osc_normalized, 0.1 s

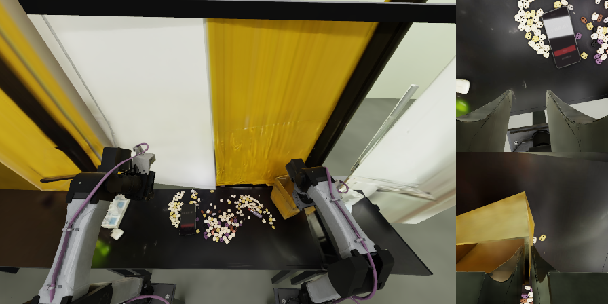R 297 -304 215, 15 -47 -87, -99 -11 -11, 7. L 272 299 311, 55 -11 -83, -19 -98 0, 35. Camera -48 -1 881, 69 1 -72, 3 -100 1

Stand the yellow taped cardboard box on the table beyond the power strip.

[-0.002, 0.053, 0.004, -0.010, 0.006, 0.119, 1.00, -0.008, -0.058, -0.007, -0.013, -0.024, -0.043, 0.20]
